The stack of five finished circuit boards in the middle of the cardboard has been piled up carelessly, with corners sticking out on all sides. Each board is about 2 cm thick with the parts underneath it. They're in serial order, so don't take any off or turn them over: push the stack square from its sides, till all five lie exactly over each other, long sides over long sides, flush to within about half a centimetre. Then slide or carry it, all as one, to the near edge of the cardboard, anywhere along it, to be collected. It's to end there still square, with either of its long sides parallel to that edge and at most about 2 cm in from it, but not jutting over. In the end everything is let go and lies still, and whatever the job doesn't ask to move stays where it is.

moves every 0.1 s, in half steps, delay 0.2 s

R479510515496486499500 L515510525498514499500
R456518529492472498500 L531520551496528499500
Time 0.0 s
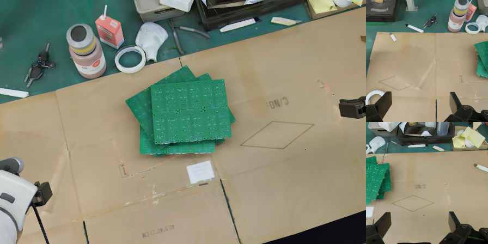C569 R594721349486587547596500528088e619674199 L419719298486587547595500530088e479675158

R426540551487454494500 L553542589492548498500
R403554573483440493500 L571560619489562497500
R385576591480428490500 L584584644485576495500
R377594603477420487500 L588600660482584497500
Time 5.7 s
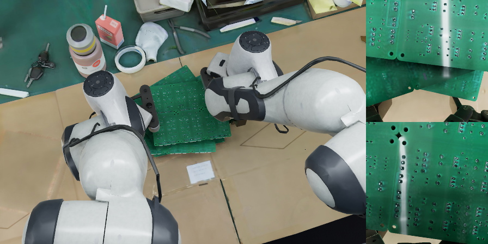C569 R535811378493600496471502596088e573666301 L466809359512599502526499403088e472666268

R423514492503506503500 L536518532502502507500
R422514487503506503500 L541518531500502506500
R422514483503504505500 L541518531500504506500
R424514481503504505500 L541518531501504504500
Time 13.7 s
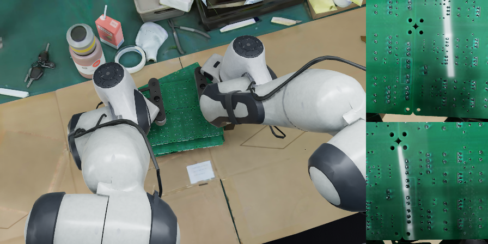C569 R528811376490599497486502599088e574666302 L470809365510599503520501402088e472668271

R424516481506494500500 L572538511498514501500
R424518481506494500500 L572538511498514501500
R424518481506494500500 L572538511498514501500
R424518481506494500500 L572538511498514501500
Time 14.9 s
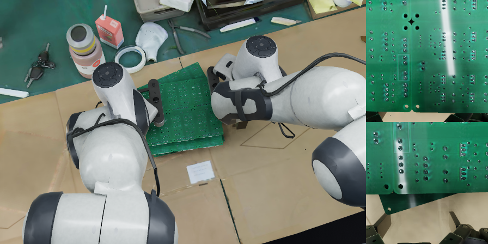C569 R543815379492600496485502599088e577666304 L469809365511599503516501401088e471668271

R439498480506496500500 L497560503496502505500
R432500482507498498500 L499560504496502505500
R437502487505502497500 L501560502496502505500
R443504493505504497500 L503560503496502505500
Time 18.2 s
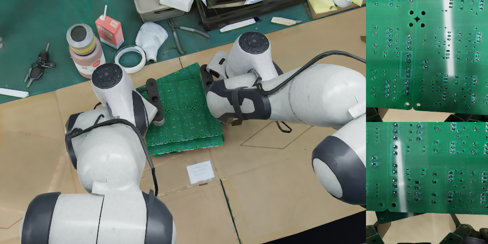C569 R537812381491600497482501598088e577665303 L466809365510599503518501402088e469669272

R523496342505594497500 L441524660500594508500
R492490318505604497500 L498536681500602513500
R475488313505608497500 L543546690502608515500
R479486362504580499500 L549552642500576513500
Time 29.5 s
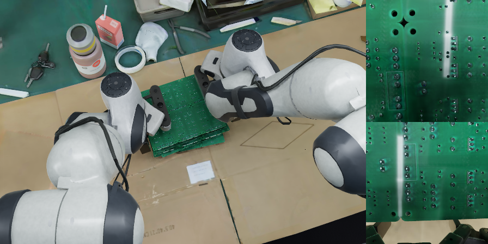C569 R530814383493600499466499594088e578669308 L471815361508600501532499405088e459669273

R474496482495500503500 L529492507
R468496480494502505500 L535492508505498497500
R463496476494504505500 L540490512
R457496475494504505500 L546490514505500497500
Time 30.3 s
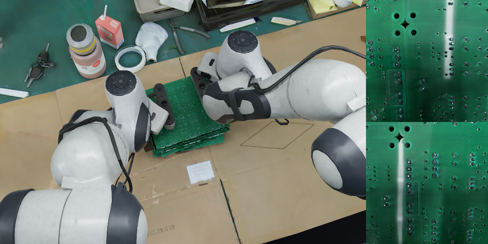C569 R529814383493600499466499594088e577669308 L474814362508600502531500405088e460669273

R442494456496518507500 L546498520503514497500
R440492451498520508500 L547498523503518497500
R438492448498520506500 L551500524503520497500
R435488445500520508500 L554502522501522496500
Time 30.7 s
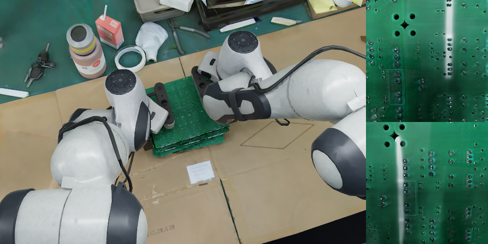C569 R529814382494600499471499596088e577669308 L473813363508600503528500404088e460669273

R433486446500520508500 L558504522501524498500
R429484445502520509500 L563506521501524498500
R429484451502516509500 L566506516501520496500
R427482457501512511500 L568508510501516496500
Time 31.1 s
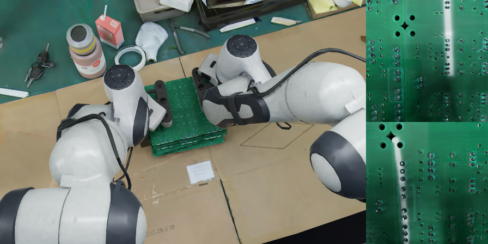C569 R530815379495600499479500598088e576668307 L472813366507600502520501402088e459670274

R427482464501508511500 L568510504502512494500
R427482465501504511500 L570510502500510494500e507510511
R426482467501504511500 L570510502500510494500
R426480467501504511500 L570510502500510494500
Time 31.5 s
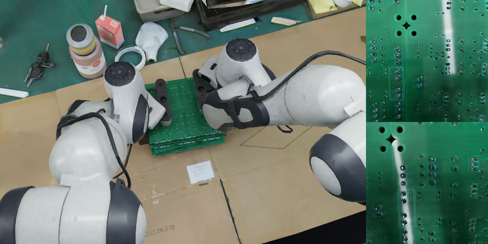C569 R530815378496600499482500598088e576668306 L472812367507600502518501402088e459670275

R426482467501504511500 L570510502500508494500
R426480467501504511500 L570510502500508494500
R426480467501502511500 L570510502500508494500
R471480477499502510500 L524512490499504496500
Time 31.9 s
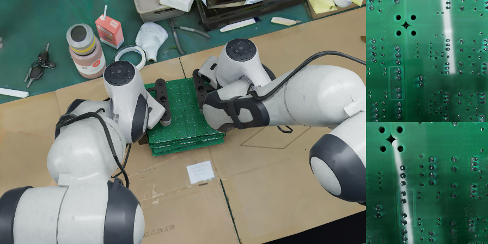C569 R530815378496600499483500599088e576668306 L472812367507600502517501401088e458670275

R517480484499500510500 L475512478499500498500
R516472488499496510500 L476510474499496498500
R516466490497492510500 L478508470499492498500
R495466488497490510500 L497506476501492498500
R474472482497490510500 L516502480501490498500
R466478475495490509500 L525500485501490498500
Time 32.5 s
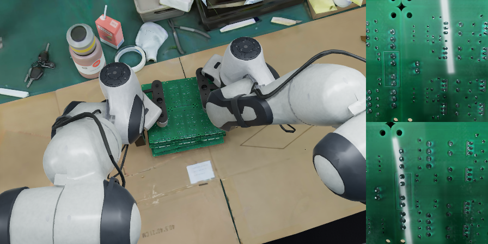C569 R532813380495600500482499598088e577667306 L469814365507600501518500402088e457670275

R466482475495492509500 L527498487503490497500
R470482481496492507500 L522498488503490497500
R470482483496494507500 L524498489503490497500
R463482483495492509500 L531498488503488497500
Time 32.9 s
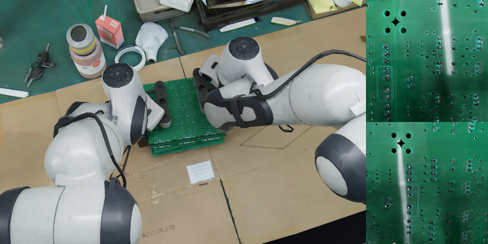C569 R529812379494600500479499598088e577667305 L472814365508600501518499402088e458670275

R458482481495492509500 L536498490503488497500
R452482479495492509500 L543498490504488495500
R448482480495490511500 L548498492504488495500
R441482480495488509500 L553496491506486495500
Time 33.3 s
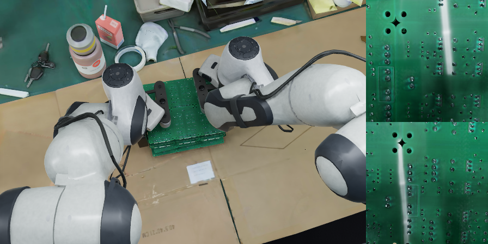C569 R529812379494600500479499598088e577667305 L472814365508600501518499402088e458670275

R435480479495486509500 L559496491506484495500
R432482477496486507500 L565496492505482497500
R425482478496484507500 L571496492505482497500
R426484476498486508500 L571494494505486497500
R429486472496486507500 L570494496505488497500
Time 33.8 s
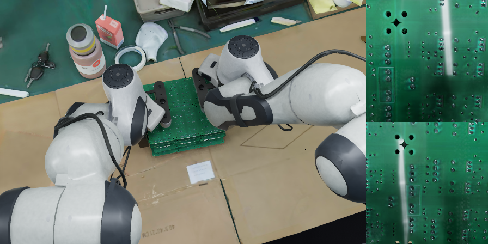C569 R529812379494600500477499597088e577667305 L472814365508600501521499402088e458670274

R430488470496488507500 L570494498506490495500
R430488470496488507500 L570494498506490495500
R430488470496488507500 L570494498506490495500
R430488470496488507500 L570494498506490495500
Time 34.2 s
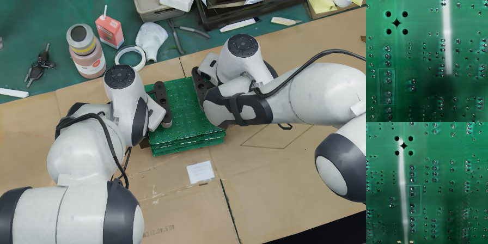C569 R529812380494600500477499597088e578667305 L472814364507600501523499403088e458670274

R430488470496488507500 L570494498506490495500
R430488470496488507500 L570494498506490495500
R428488468494490513500 L569494500507494492500
R427488465495494517500 L568494502508498488500
R428488462495496517500 L568494504508500488500
R429488460495500517500 L565494505508502488500
R430488456495502517500 L563494506507506490500
R430488454495504515500 L560496508507508490500
R430486450497506516500 L560496510505510489500
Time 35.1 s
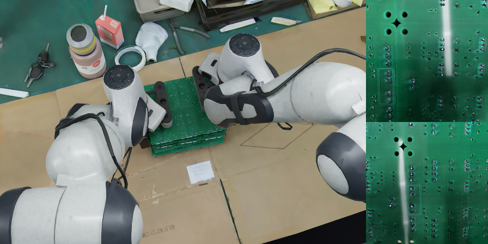C569 R529812380492600499478499597088e578667306 L473814364508600501522499403088e458670274

R430486448497508516500 L560496510505512489500
R430486448497508516500 L558496507505510491500
R430486450496506513500 L560496508505508491500
R431486452496504513500 L560496508505506491500
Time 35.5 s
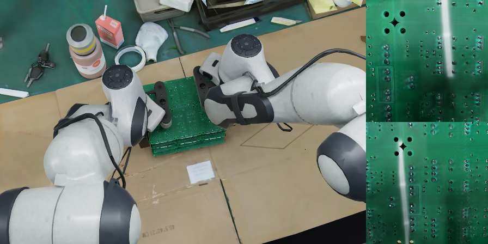C569 R529812379491600500479499598088e578666306 L473814365509600501519500402088e457670274

R430486454496504513500 L560496508505506491500
R430486454496504513500 L560496508503504490500
R430484454496504513500 L560496508503504490500
R430484454496504513500 L560496508503504490500
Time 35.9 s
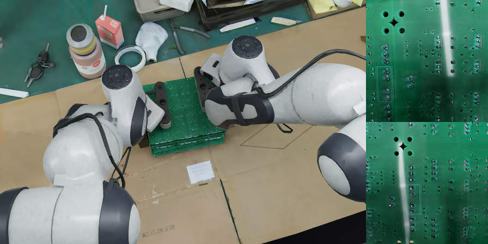C569 R529812379491600500480499598088e578666305 L473814365509600501518500402088e457670274

R430484454496504513500 L560496508503504490500
R479486466496504505500 L513496498501502496500
R530488478497506497500 L467494490501502502500
R553488478497514497500 L449494503501510502500
R573490478499520498500 L430494519499516502500
R576486448498540499500 L420496549499536504500
R567484416499558502500 L423500575498554506500
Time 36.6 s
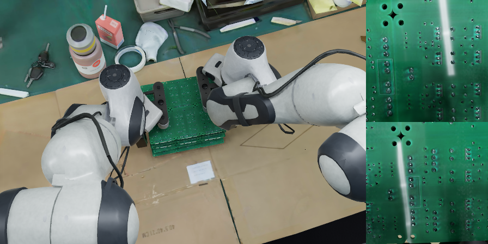C569 R533813378493600499485500599088e579665304 L469813366509600502513500401088e456671275

R541482370501578504500 L447510614500576506500
R517480338501592504500 L476520643500590506500
R479478327503598505500 L523528659501602504500
R473476362503574505500 L531532620499574502500
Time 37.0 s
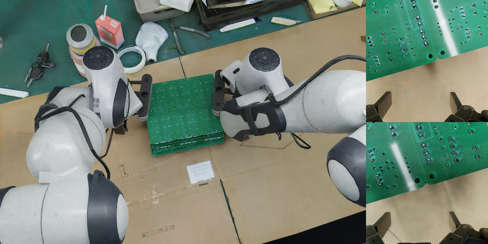C569 R541814367494600501521500598088e580661299 L459809378505600499478501402088e452676279

R454476374503574505500 L555534623498578499500
R468478411501558504500 L538532582498554499500
R447484428501568504500 L570526580499570502500
R450486450501556504500 L555522554499550502500
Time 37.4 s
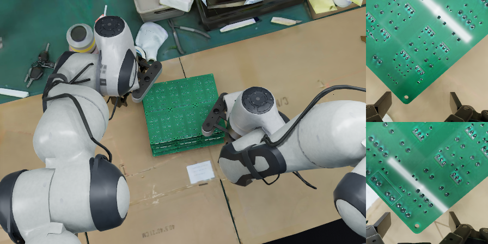C569 R534813348495600505557499582088e578657289 L466811395505600497441501420088e452690288

R425488450501566504500 L591520559499568502500
R438488463501554502500 L567518541499550502500
R418490482501562502500 L584518527498560501500
R403494502502568501500 L595520510496568499500
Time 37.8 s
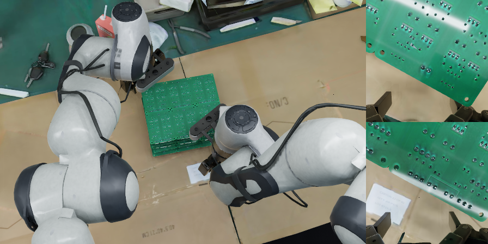C569 R524812340496600506581500559088e574656284 L477812402504600496419501442088e455700293

R413500524500560500500 L587520489496560499500
R427506541499546498500 L572518476496548499500
R455512545499530498500 L547516470498532501500
R474512544497520497500 L526514468498522501500
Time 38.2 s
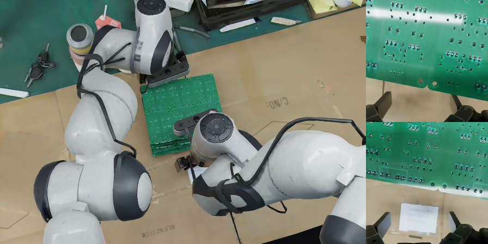C569 R510810340496600509595501532088e569658281 L490813402504600493405501468088e460706295

R487510536501512498500 L516512455493512502500
R492506527504506501500 L510510438491506502500
R494504521 L508508440491504502500e480466490
R495500517503500503500 L506502445491504502500e478468491
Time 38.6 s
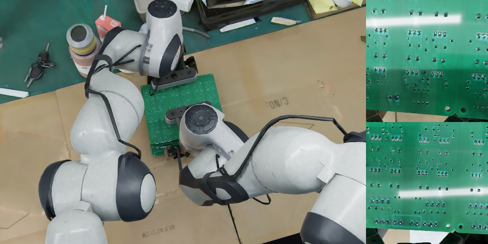C569 R507812347498599511597499525088e565661283 L494814399504600491403501475088e461706295

R492498519505500504500 L504498453491500502500
R492498520505500504500 L501498456491498502500
R492500520505500504500 L504502453491498503500
R491498524505500504500 L505504449489498503500
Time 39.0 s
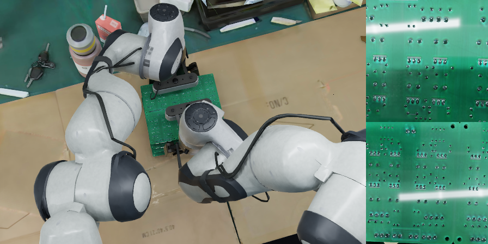C569 R507811348497599512597500524088e564662283 L495814396505599489403502477088e459704295

R491498531507500504500 L508504444488498505500
R489496536509500505500 L510506438486498504500
R485496542509502505500 L515506436484502504500
R482494545511504505500 L518508432484504504500
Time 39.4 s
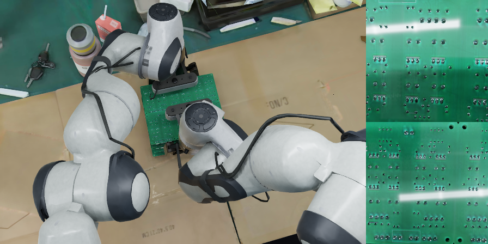C569 R507812349497599512597500523088e564662283 L494814395505599488403502477088e459704295

R479492544509508505500 L522508434484508504500
R477492543509512505500 L525508432484512504500
R476492545508514507500 L527508431484514504500e493486496
R475492547508516507500 L527510431485518502500e491488495
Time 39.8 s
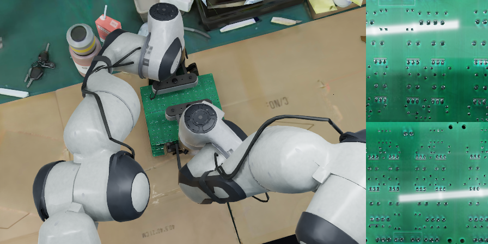C569 R506812348498599513598499521088e563662283 L495814395504599487402501478088e459704295

R479492548509512505500 L525510432483514501500
R483490551509508505500 L520514433484510499500
R484490554509506505500 L518514434483508501500
R486490554509506505500 L518514434483508501500
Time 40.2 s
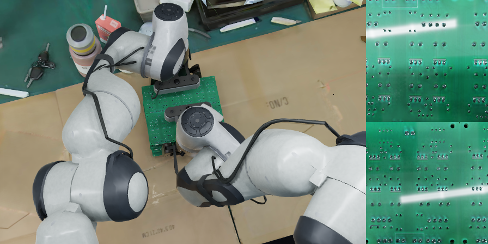C569 R505812347498599513599500517088e563662282 L496813394503599488402500483088e458704295

R486490554509504505500 L518514434483506501500
R486490554509504505500 L518514434483506501500
R486490554509504505500 L518514434483506501500
R486490554508504507500 L518514434483506501500
R487490557508500507500 L515514436483502501500
R489490557508496507500 L513514435483498501500
R491490558508490507500 L511514436483492501500
R493490558508486507500 L509514436483488501500
R505494510499486502500 L493510481496488501500
R518498462492488500500 L482506524506488502500
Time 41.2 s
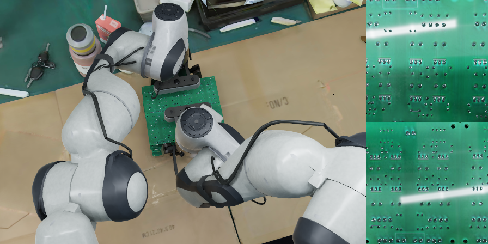C569 R505812347498599513598499518088e562662282 L496813394503599488402500482088e458704295

R515518458494492500500 L489522528504494501500
R511538457496496501500 L496538528502498501500
R506536481 L506548508
R501534504 L514552488
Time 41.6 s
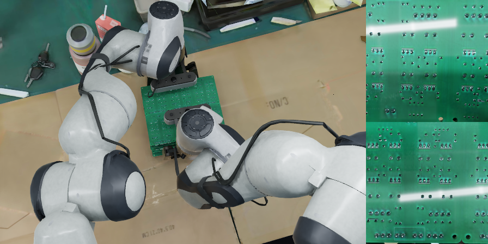C569 R506814344499599512598499521088e562663282 L493813397503599489402501478088e457705295

R498520520 L517540478
R494510527 L518522476e490490497
R489500528 L516514474e489486497
R489498524501498504500 L515510471499500502500
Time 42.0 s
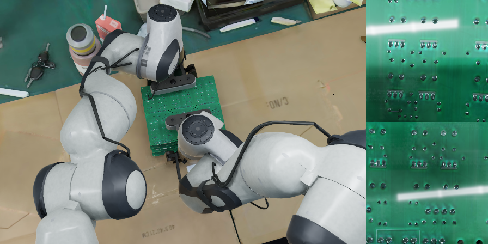C569 R507818345499599512598498520088e560664283 L493818395503599488402501479088e457708296

R488498517 L513510471496498501500
R489498522501498504500 L509510469
R488498528503498505500 L510510466493498502500
R486496533503498505500 L512512460493498502500
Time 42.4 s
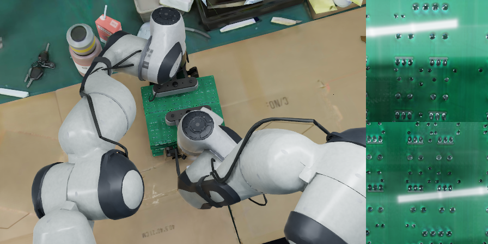C569 R507817347499599513598498520088e560665284 L495818394503599487402501480088e456708296

R484496539505498506500 L513512456491498502500
R482494545506498508500 L517512451489498501500
R481494549506498508500 L518514447489498501500
R480494552506498508500 L519514445491500502500
R478492558504498507500 L520514441491500503500
R479492563504498507500 L521514437491500503500
R479492563504498507500 L521514437489498503500
R479492563506498508500 L521514437489498501500
R479492563506498508500 L521514437489498501500
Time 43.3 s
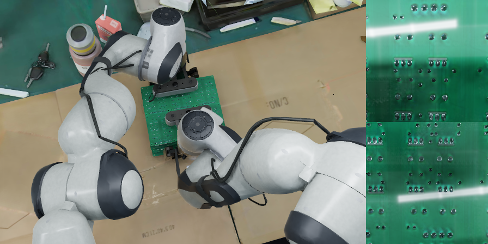C569 R506818347499599513598499520088e560665284 L495818394503599487402500481088e456707296

R479492563506498508500 L521514437489498501500
R479492563506498508500 L521514437489498501500
R479492563506498508500 L521514437489498503500
R479492563506498508500 L521514437489498503500
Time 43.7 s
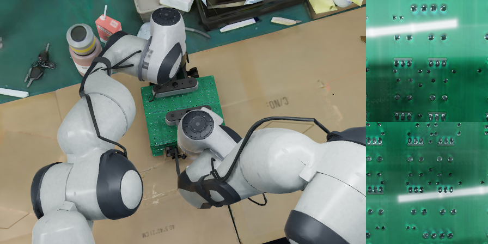C569 R506818347499599512598499520088e561664284 L495818394503599488402501481088e456707296

R479492563506498508500 L521514437489498503500
R490486514501498504500 L511512464495496503500
R502482467496498501500 L503508490503496503500
R504428451494498500500 L504508487
R509374436492498500500 L505508485
R516312427489500501500 L508508465498496501500
R525270424487500502500 L510506447495496503500
R578282448484500504500 L515504421495494503500
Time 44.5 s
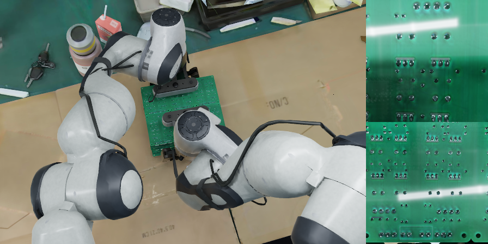C569 R505808343501599512598497521088e568659280 L495818394503599488402501481088e455707296

R630312478482500503500 L518502397495492503500
R681352515483500501500 L524504363493490502500
R707378541483498501500 L528504337493490504500
R709404563487496502500 L530506317491488503500
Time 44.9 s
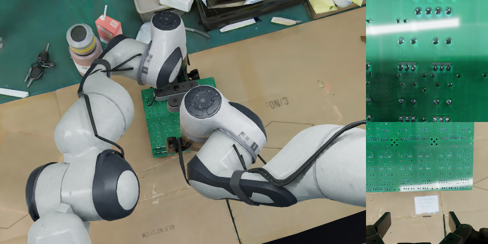C569 R516778342502600505598497519088e592649272 L496818390504599490402502479088e454701294

R699418574493494504500 L528504308492488506500
R667444571494492505500 L530506304492490506500
R637462564496492505500 L529504306493492504500
R592480547497492503500 L528502310493494504500
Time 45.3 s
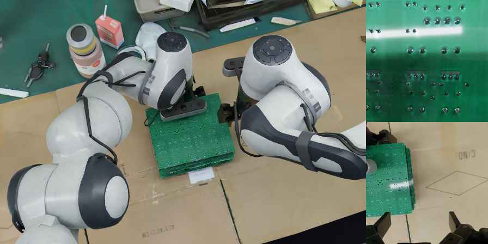C569 R548765356502600501599498517088e610647268 L501818374505599490403502474088e451690289

R559486532498492501500 L527504312493494504500
R527490514498492499500 L526502316494494505500
R510490503498492499500 L525502320494494505500
R503492497496492499500 L525502320496496505500
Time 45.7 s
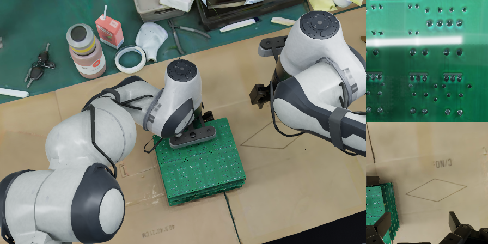C569 R561763364500600501599500517088e615647267 L507818355505599489404502474088e451680282

R501494496496492499500 L524500321496496505500
R501494496496492499500 L520500335497496503500
R501494498498492499500 L514498348496496505500
R501494496498492499500 L507496373497494503500
